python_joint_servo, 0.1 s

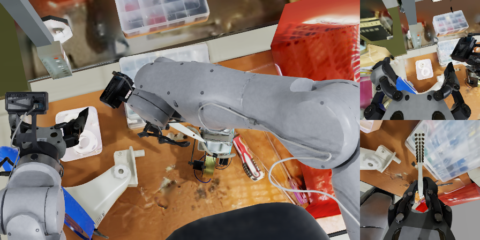R joints 19 -99 -49 -68 42 11 51, 410 27 117, -1 0 -100, 75 -66 -1, 13. L joints 90 -84 -92 -127 79 -8 -64, 449 238 226, 78 -13 -61, -17 -98 -2, 121. Camera 194 39 1294, 17 -3 -98, -20 -98 0
right.servo_j([0.326, -1.735, -0.851, -1.194, 0.741, 0.190, 0.888])
right.gripper.move(0.013)
left.servo_j([1.572, -1.465, -1.609, -2.208, 1.374, -0.134, -1.120])
left.gripper.move(0.121)

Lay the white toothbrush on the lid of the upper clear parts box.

right.servo_j([0.284, -1.755, -0.896, -1.049, 0.652, -0.016, 0.926])
right.gripper.move(0.000)
